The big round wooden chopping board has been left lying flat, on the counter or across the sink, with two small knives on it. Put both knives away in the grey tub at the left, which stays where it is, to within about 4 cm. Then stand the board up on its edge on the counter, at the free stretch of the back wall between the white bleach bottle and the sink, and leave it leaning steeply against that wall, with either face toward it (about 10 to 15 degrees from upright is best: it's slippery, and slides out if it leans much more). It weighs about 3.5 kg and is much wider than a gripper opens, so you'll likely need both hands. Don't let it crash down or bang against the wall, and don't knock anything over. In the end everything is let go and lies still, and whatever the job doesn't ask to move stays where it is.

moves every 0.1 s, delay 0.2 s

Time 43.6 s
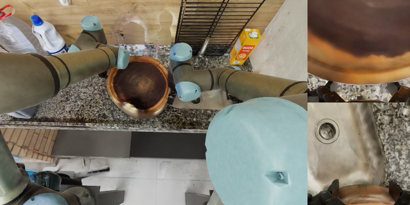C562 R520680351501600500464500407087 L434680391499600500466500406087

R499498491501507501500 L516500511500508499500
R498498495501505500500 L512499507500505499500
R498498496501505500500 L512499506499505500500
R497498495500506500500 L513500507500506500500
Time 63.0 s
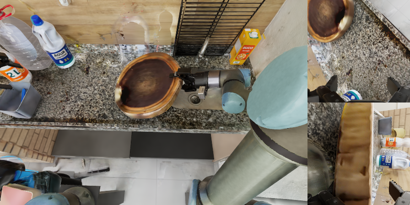C562 R515658361411540523461408508088 L370617339541583538444556439087

R494488490
R494487490499499501500
R493486490
R493486490499499501500
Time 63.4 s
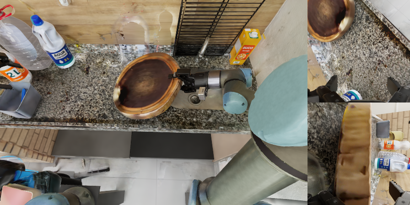C562 R513654357411539522462408509088 L370617339541583538444556439087

R493487490499499501500
R494488492
R493487493499501499466
R492487494499503498466
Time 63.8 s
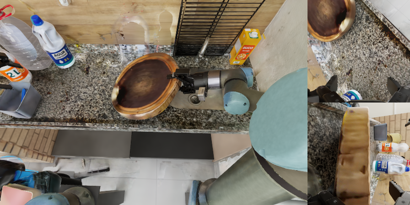C562 R510650353410539520462408510088 L370617339541583538444556439087

R490485494499504498467
R490486494500505498483
R493488496500503499500
R493488496500503497460
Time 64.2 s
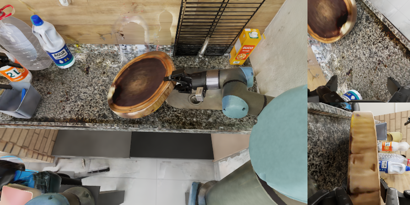C562 R508646351412542523460409514054 L370617339541583538444556439087

R492487497499503496460
R492486497499503495460
R495492498500501498460
R499496499501500499460
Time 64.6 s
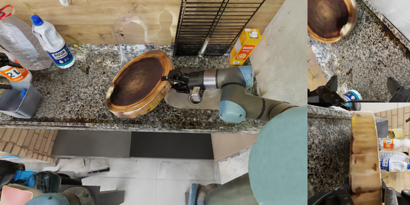C562 R505642350415547526457412517050 L370617339541583538444556439087

R500497501501500500460
R500497501
R500497501
R500497501
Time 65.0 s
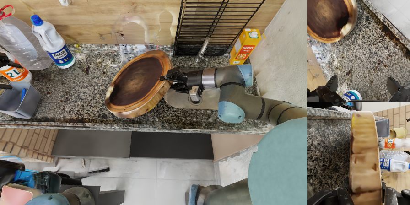C562 R505642349416547526456412517050 L370617339541583538444556439087

R500497501
R500498501
R500498501
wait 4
R498499494500503500490
R495498489500505499490
R494498484499507498490
R494499485498506497490
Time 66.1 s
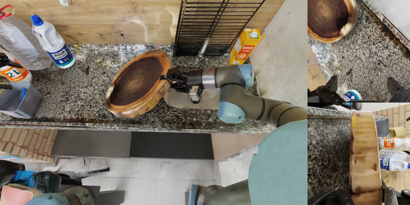C562 R504641348416547529456412518050 L370617339541583538444556439087

R495500486498506498490
R494501486499506498490
R493501486499507499490
R492500486499507499490
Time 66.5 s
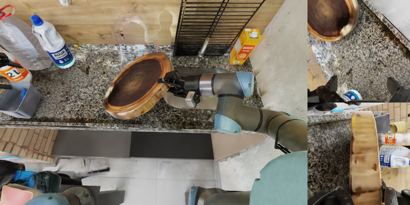C562 R502640343420549534456413522050 L370617339541583538444556439087

R491500486499507499490
R492500487499506498490
R492500487499507498490
R492500488498507499490
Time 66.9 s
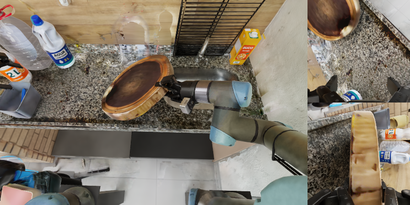C562 R499639338424550541457414526050 L370617339541583538444556439087

R491500487498508499490
R490500487499507499490
R491500488499507499490
R491500489499507499490
